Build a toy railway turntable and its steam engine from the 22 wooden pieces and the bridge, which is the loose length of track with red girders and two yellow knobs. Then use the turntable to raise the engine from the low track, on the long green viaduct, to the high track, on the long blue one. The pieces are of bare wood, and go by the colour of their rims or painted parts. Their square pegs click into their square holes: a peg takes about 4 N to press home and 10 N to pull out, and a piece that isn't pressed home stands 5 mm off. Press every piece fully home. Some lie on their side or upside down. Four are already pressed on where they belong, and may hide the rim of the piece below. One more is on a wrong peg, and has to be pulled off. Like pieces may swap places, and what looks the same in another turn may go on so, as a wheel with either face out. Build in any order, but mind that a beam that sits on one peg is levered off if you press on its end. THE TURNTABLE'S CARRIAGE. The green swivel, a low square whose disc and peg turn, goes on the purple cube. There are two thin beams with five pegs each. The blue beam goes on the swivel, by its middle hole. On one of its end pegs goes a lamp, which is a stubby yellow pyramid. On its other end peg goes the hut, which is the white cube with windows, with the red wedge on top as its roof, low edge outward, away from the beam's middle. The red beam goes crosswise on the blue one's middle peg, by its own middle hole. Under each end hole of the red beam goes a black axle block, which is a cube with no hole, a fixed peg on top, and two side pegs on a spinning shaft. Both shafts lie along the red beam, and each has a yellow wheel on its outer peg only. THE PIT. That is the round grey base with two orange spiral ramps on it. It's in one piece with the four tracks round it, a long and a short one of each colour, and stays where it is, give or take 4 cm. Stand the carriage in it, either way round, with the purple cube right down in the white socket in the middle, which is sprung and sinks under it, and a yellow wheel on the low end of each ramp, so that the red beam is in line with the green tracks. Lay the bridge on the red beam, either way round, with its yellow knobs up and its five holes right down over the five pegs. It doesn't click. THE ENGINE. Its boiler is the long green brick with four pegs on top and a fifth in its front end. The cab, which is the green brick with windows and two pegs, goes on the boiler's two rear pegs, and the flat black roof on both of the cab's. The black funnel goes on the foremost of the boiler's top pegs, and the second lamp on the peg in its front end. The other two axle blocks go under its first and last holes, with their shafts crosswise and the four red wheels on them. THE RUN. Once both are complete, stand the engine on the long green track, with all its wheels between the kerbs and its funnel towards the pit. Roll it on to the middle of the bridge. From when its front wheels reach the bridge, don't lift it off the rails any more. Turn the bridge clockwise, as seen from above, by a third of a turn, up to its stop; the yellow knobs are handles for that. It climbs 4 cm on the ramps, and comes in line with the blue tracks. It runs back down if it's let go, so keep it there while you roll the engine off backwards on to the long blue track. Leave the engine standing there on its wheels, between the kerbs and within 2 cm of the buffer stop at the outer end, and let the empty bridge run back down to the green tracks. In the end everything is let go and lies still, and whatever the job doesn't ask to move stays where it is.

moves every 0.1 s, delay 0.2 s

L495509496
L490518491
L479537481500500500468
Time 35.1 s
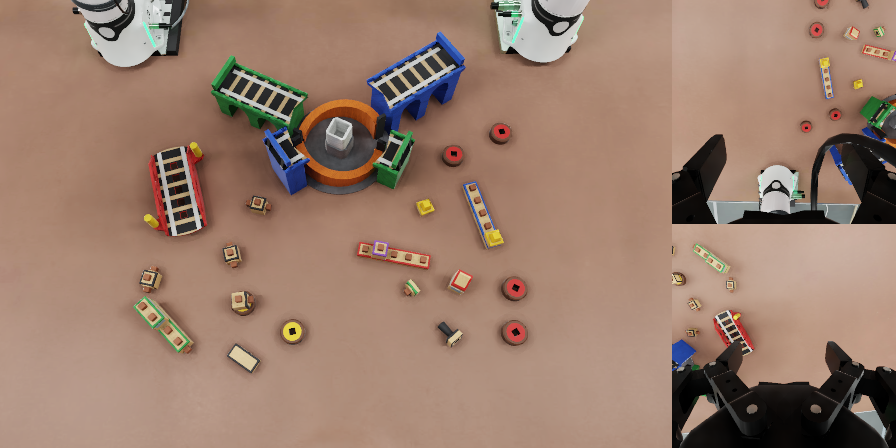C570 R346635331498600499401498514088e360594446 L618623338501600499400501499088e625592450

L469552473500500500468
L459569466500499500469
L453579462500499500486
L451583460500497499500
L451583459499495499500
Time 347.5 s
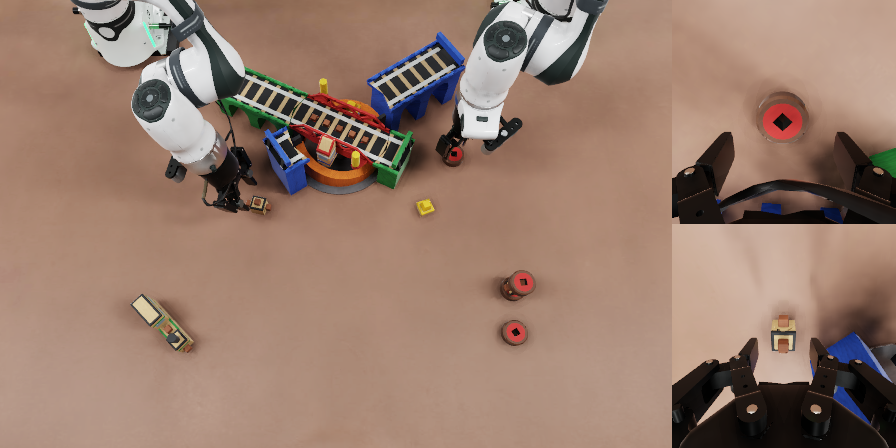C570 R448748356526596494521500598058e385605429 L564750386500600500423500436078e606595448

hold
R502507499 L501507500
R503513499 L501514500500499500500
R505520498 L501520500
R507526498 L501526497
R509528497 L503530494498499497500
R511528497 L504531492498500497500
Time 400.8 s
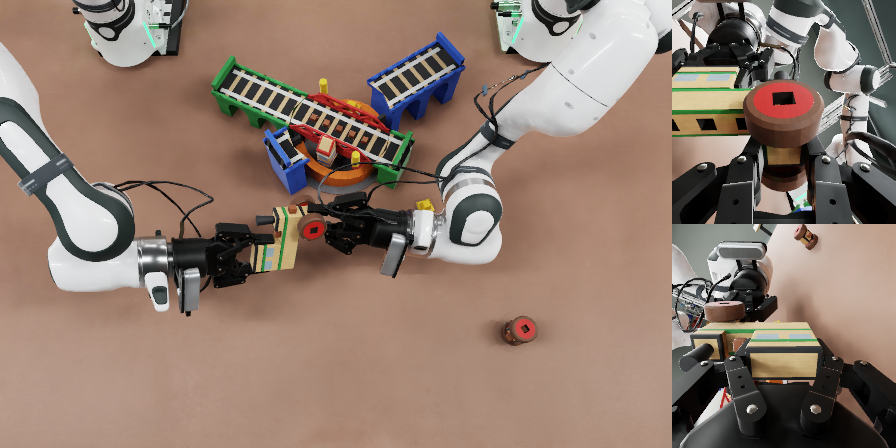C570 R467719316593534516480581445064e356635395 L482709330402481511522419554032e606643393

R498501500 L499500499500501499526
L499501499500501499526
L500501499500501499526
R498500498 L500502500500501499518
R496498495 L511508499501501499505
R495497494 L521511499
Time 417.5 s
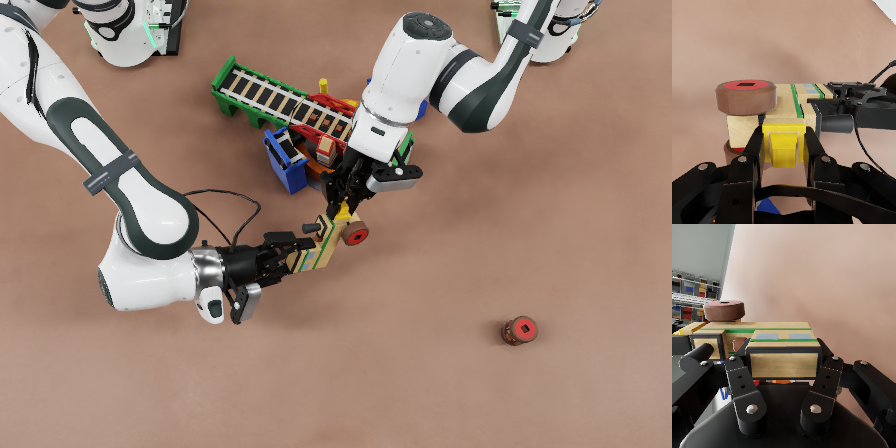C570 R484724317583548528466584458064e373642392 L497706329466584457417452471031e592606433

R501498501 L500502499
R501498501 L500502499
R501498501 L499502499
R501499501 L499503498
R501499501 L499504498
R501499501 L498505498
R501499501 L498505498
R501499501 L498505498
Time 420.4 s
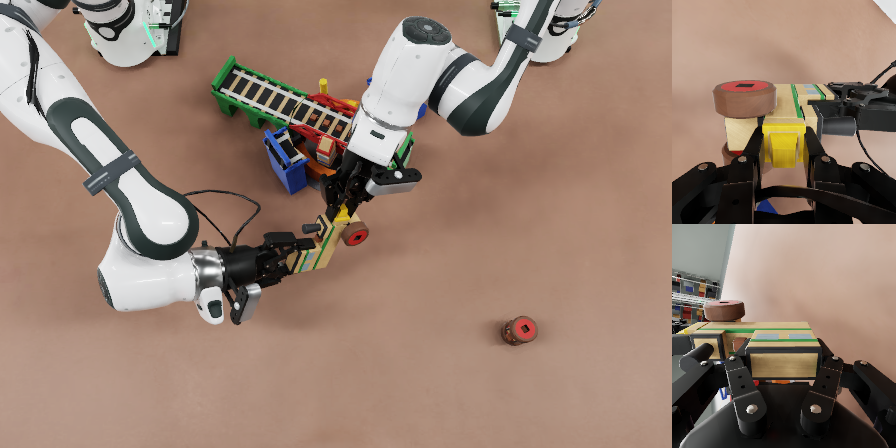C570 R484724317583548528466584458064e373642392 L496707329465584458417451471031e591606433

R499501497 L501498502501500499519
R496502495 L507491507501499499506
R494502493 L511483511
R494502494 L517469518
R494503494 L523457525
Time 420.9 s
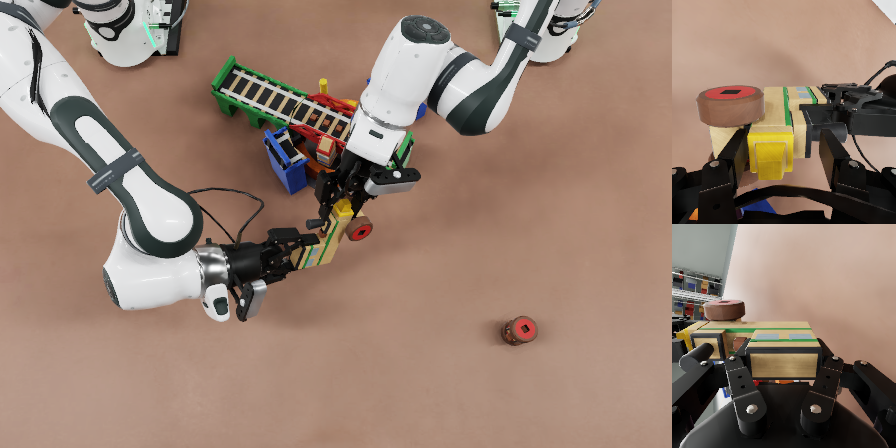C570 R486723318583547530467584457064e374642393 L496706329466584458417452471058e592606433

R494504495 L545461523
R494505496 L567471520
R496505497 L591494508
R498505499 L606513499500501499500
R500505500 L598522495497505500500
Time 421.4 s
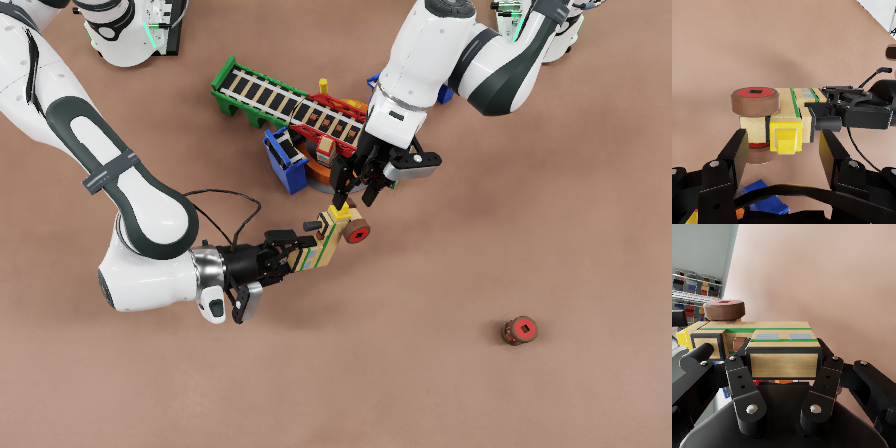C570 R484723317583547529467584457064e374642393 L506697330466584458418452470058e598601438

R501505501 L581524496494509500500
R501504501 L550515503494508500500
R501503501 L537511504493509500500
L531506503493510501500
L525502502494509500500
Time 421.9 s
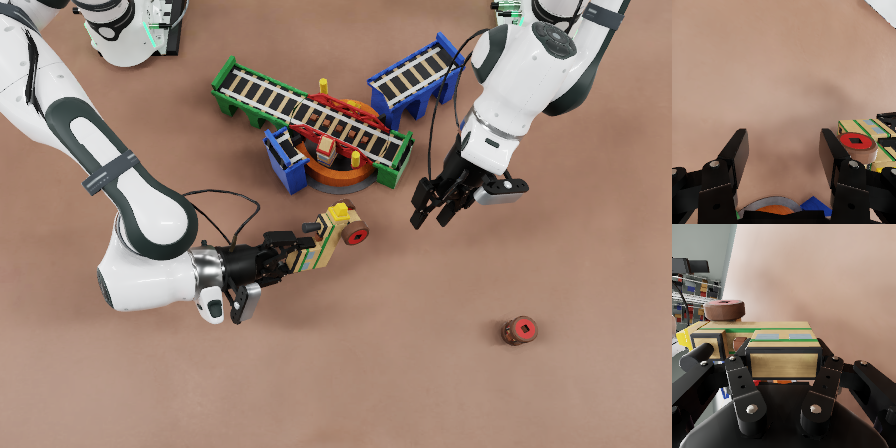C570 R484724317583548528466584458064e373642392 L537706324464583458416451477058e608597439

L531506498493509499500
L524503499494506499500
L528508496493508499500
L531511494492509499500
L527511493493508499500
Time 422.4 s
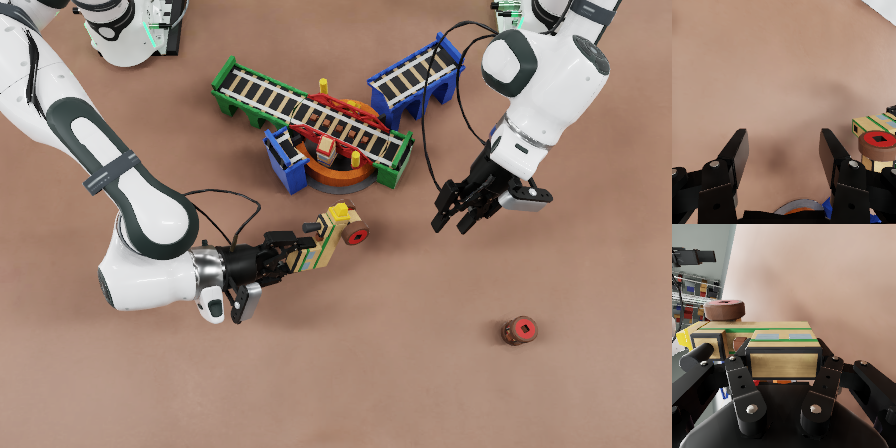C570 R484724317583548528466584458064e373642392 L547709322457579457415449491058e611597437

L530514489492510499500
L533517484490512500500
L527514485491511500500
L535519481489513500500
L543525477486517500500
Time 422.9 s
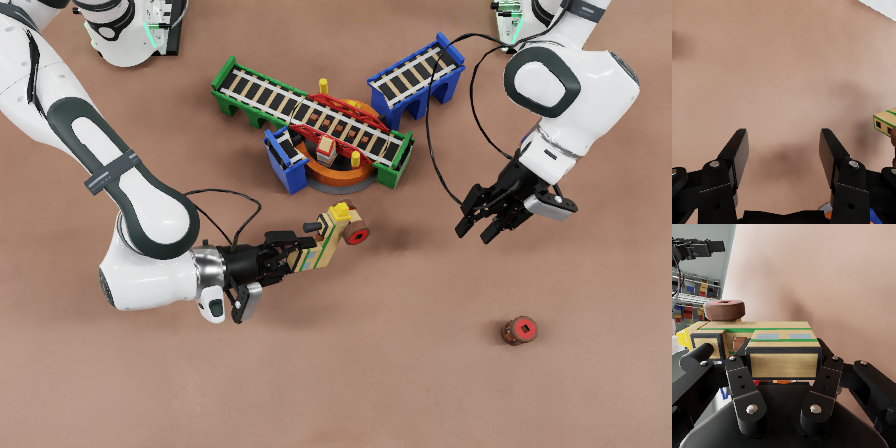C570 R484724317583548528466584458064e373642393 L559715320452575455414449506058e615598434

L536521481488514500500
L546527476485516499500
L551532472480519499500
L556538469475523499500
L561544465472524499500
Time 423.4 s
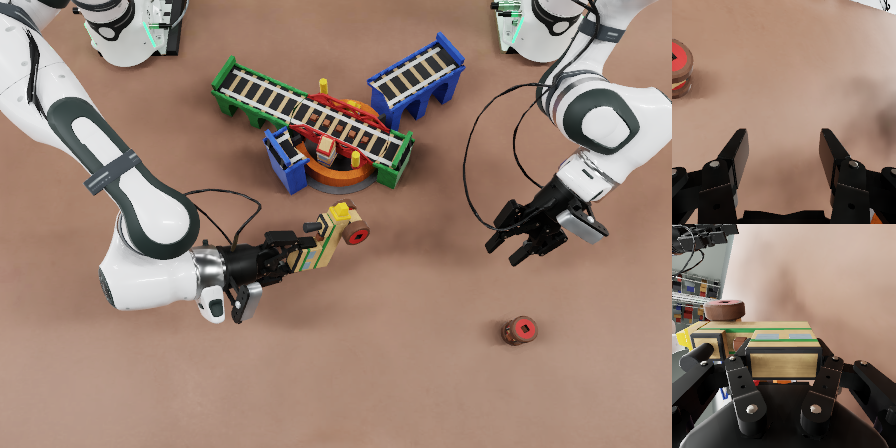C570 R484724317583548528466584458064e373642393 L574723313443567453418452531058e621602425

L561548463470524499500
L552549461468524499500
L542550461466524498500
L525545465469522498500
L511540470473519497500
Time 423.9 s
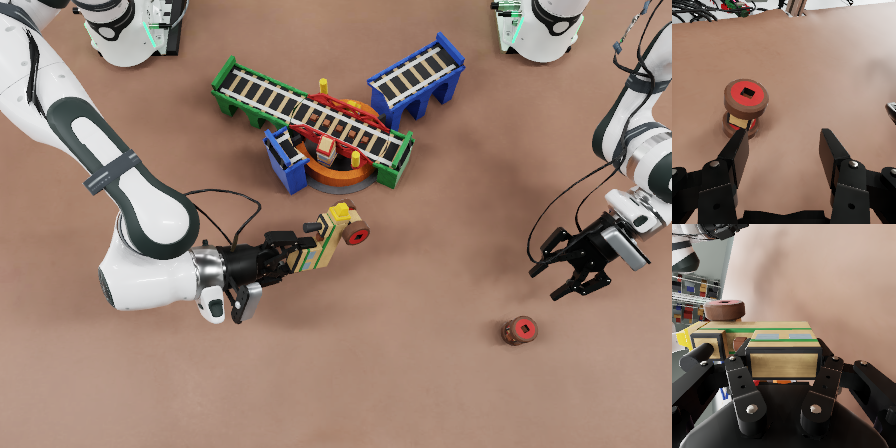C570 R484724317583548528466584458064e373642393 L596736300428547449433473569058e634615410

L496530478481515498500
L485521484487511498500e509534481
L481512491493508498500
L481506496497506498500
L487503501500505498500
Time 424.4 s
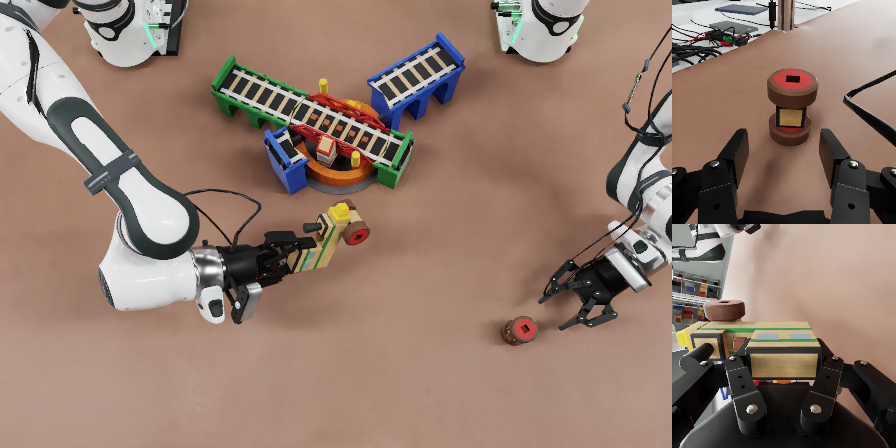C570 R484724317583548528466584458064e373642393 L600749288420531449446500584058e643634397

L493503504501504498500
L496504506502504497500
L496505508503504497500
L496506509503503498500
L496506509503503498500
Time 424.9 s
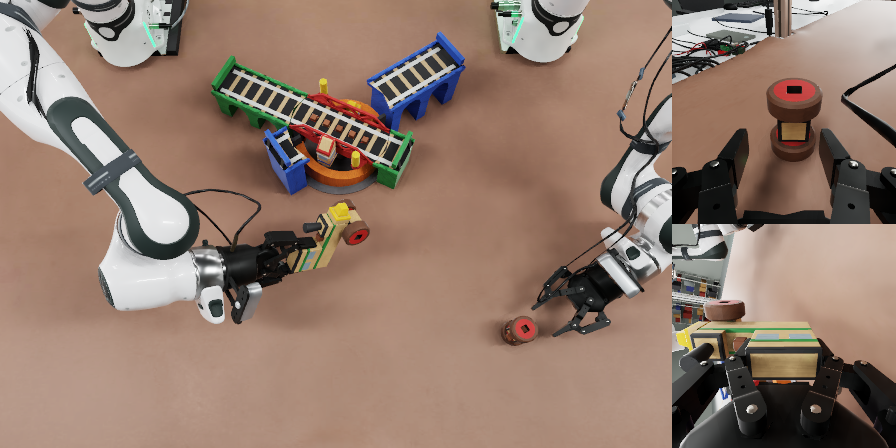C570 R484724317583548528466584458064e373642393 L598749286419530449447502585058e643636395

L497505507503502498500
L497503506503502499500
L499501504
L499499503
hold
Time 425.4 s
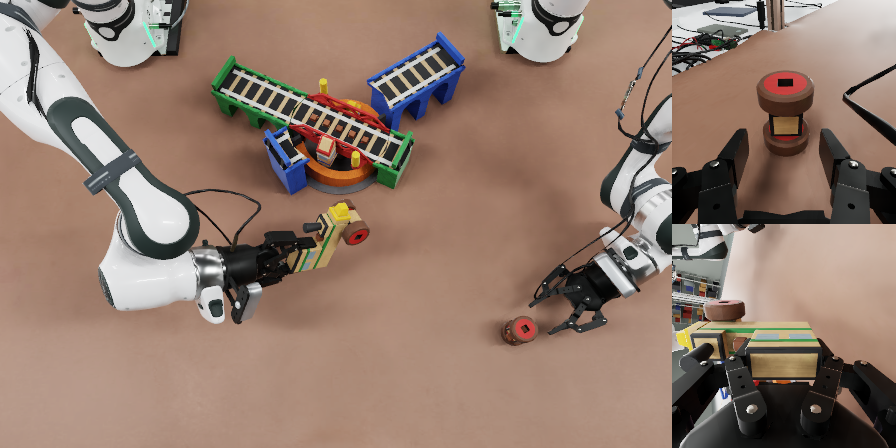C570 R484724317583548528466584458064e373642393 L597750288418533453450501587058e643636395

hold
hold
hold
hold
hold
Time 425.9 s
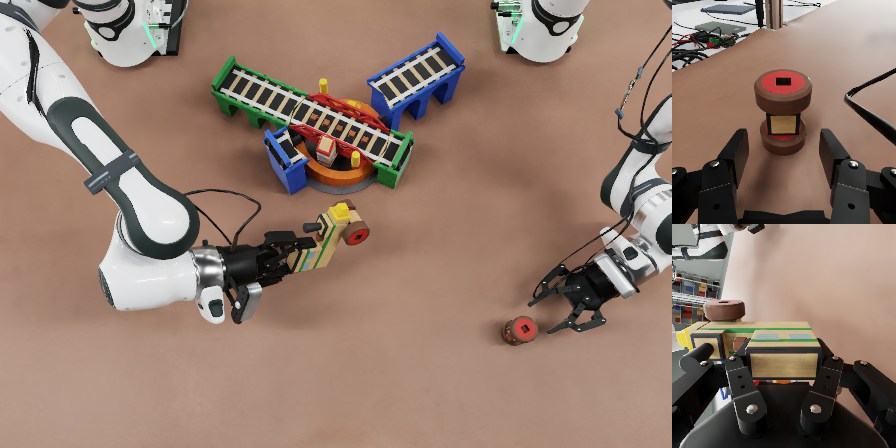C570 R484724317583548528466584458064e373642393 L597750288418533453450500587058e642636395

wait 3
L495500497
L490503494
L485505491
L482508488500499500500
L482510486
L482511483
L486512482
L489512482
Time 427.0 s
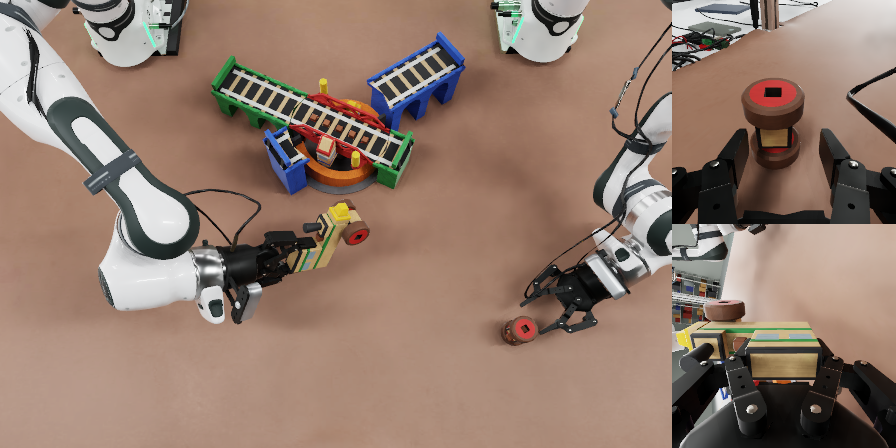C570 R484724317583548528466584458064e373642393 L592750288418534454451500587058e641636395

L492512483499497501500
L494511485499497501500
L496510486499497502500
L496508486499497502500
L497507487499497502500
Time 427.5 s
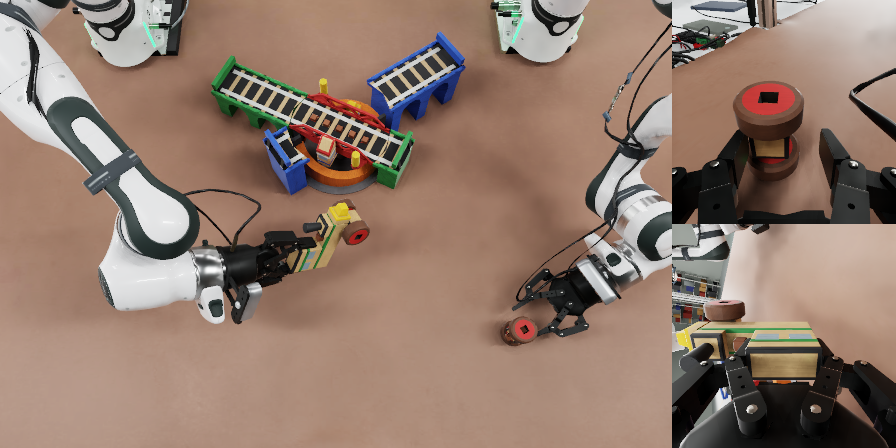C570 R484724317583548528466584458064e373642393 L589752286418534455452500588058e640638394

L497507487499497502500
L498507487499497502500
L498507488499497502500
L498507489499498501460
L498506493499499500460
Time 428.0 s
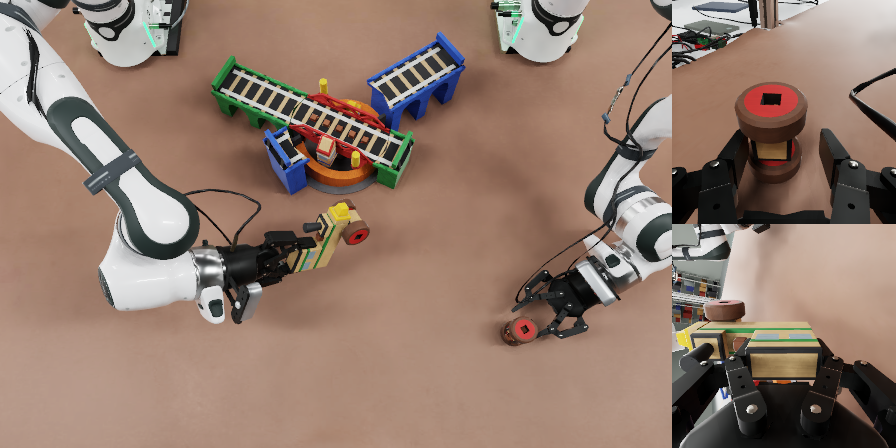C570 R484724317583548528466584458064e373642393 L589752285418534454451500587058e640639393

L500504496499499500460
L502501498499500499460
L502500501499500499469
L502500502499500499469
L501500503499500499469
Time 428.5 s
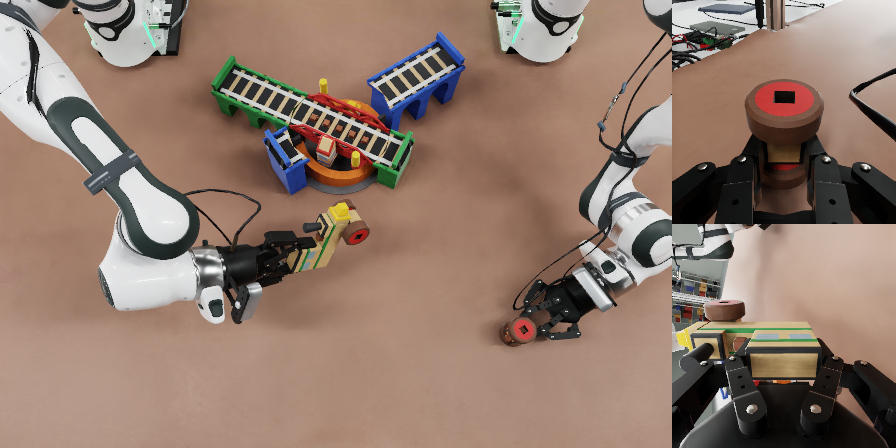C570 R484724317583548528466584458064e373642393 L588754282418532452449499586032e639642392

L501500503
L501500503
L501500503
L501500503
L501500503
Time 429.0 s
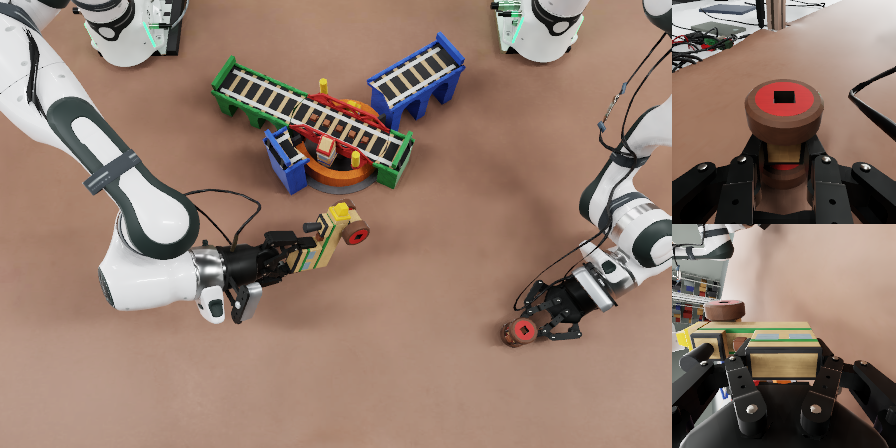C570 R484724317583548528466584458064e373642393 L588754282419532452449500586032e639642392

L501500503
L501500503
L501500503
L501500503
L501500503
L500501503
L500501503
L499501503
L499501503
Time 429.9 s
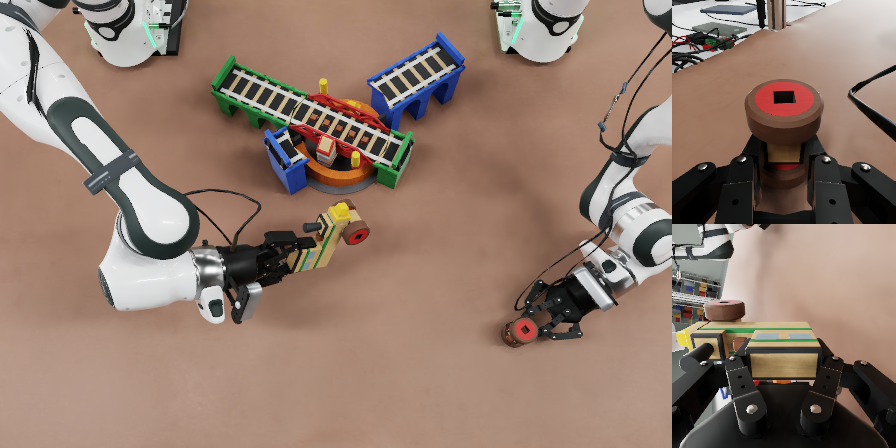C570 R484724317583548528466584458064e373642393 L588754282419532451449501586032e639642392

L499501503
L498501502
L498501502
L499501501
hold
R502491504501502499490 L499490501
R504482508502503497490 L499480501
R507465516505507493490 L496465503503502504490
R508449523507512489490 L493450503506502508490
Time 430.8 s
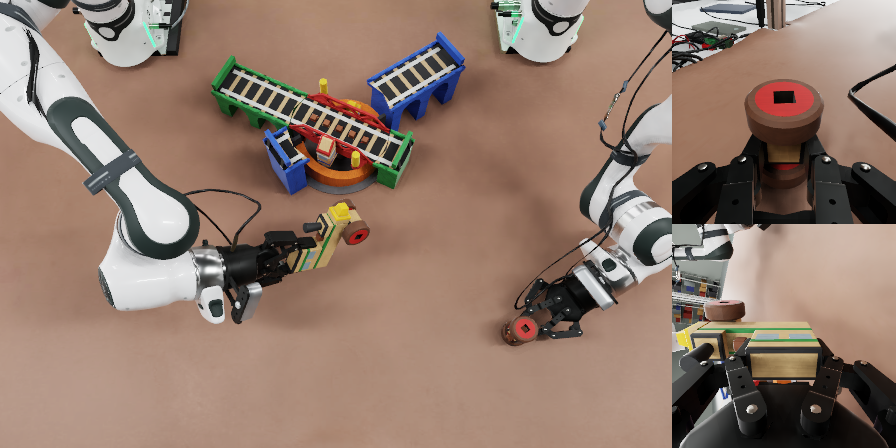C570 R484724317583548529466584458064e373641393 L588754283419533452449501586032e639640393

R505445527508514488490 L480439513513505516490
R499448531507513490490 L468435524519507522490
R495461530504510493490 L455440536524509525490
R493472526502508495490 L448447543527510526490
R493483521501507497490 L442454548528511525490
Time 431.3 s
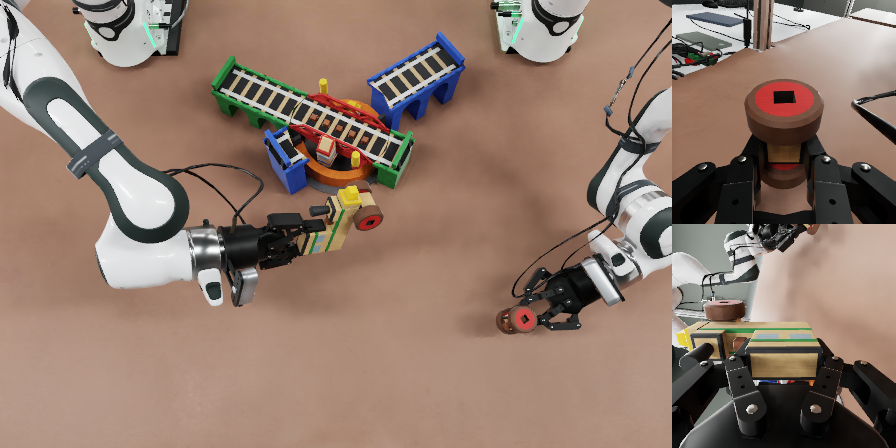C570 R490707322591533523474592470064e369634396 L582741288413527459453483587032e638634396

R494488516500506498490 L440458549528512525490
R494494511499505499490 L438460548528513523490
R494497508499504500490 L438462547529514522490
R493499506498504500490 L436463545529516520490
R493499504498504500490 L435465544529517519490
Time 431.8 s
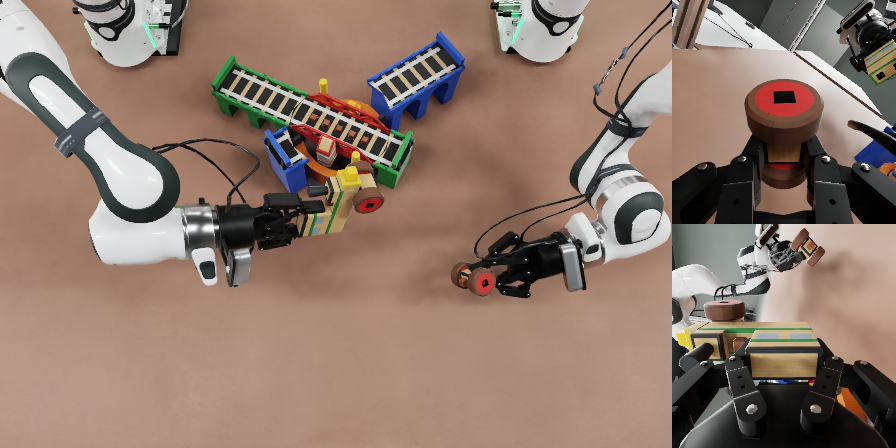C570 R490700327593529521477594473064e366627400 L558729307403510477476443578032e636629398

R493499504498504500490 L432467541529518517490
R493498504498504500490 L430470538528519516490
R494499506499503500490 L429473531528519515490
R496500507 L429474525527520515490
R498502507 L437476510524518513490
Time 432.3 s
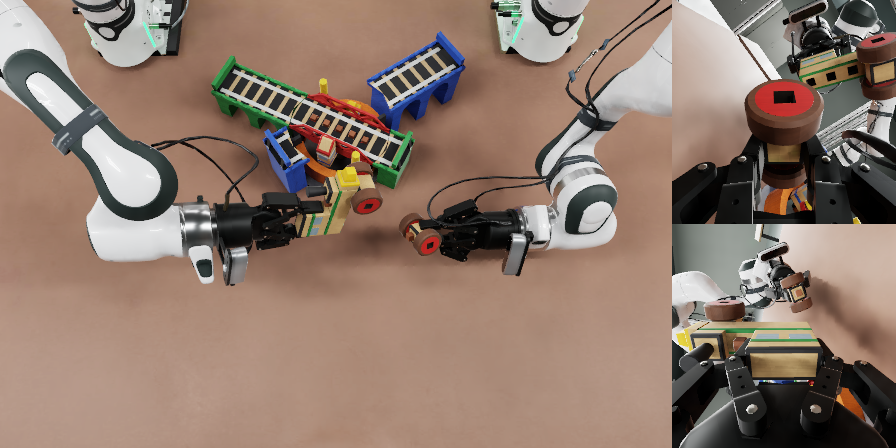C570 R490700326594529518476593472064e365626401 L532720327400494498504416554032e631630397

R500503504 L445478497520516511490
R502502501 L458480486512511508490
R502501499 L468482480507507506490
R502500497 L479483479503504505490
R502499497 L485484480502502504490
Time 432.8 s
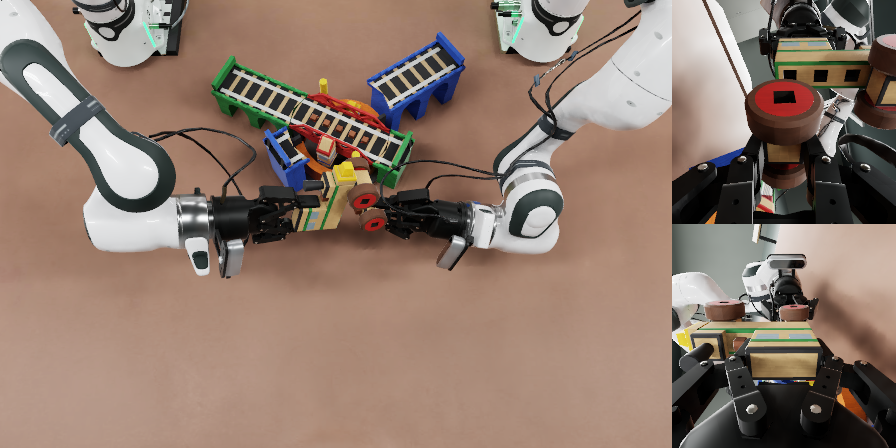C570 R488700329594530517475593473064e365623403 L509714336402482512521406528032e623636393

R502499497 L491486481501502503490
R502499497 L494488482501501503490
R502499497 L496489482
R502499497 L497490483
R502500497 L497490483
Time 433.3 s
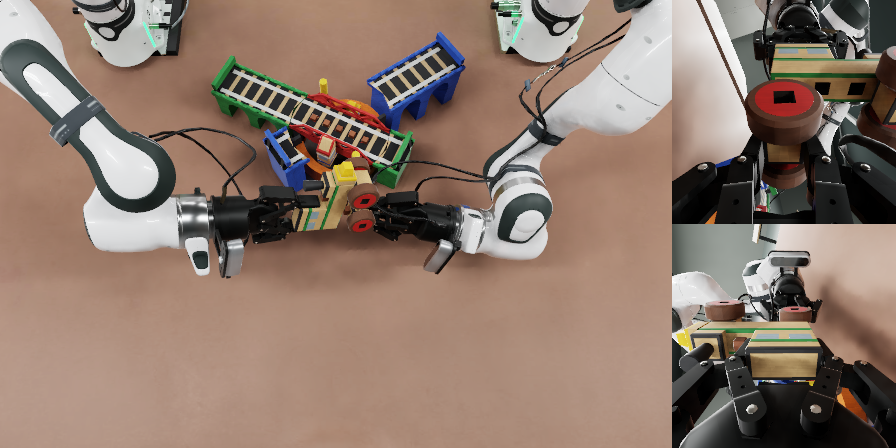C570 R488700329594530517475593473064e365623403 L506713335403481514522406527032e621638392

R502500498 L497490483
R502501498 L498491484
R502501499 L499492486
R502501500 L501494489
L503496494
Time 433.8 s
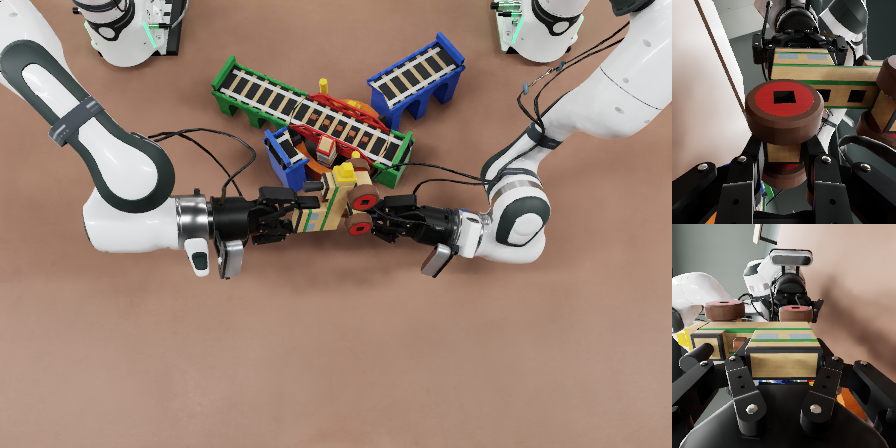C570 R488700328594530517475593473064e365623403 L504712333403479514524406525032e621640392

L503498498
L502499501
L500499503
L499499504
L499499503
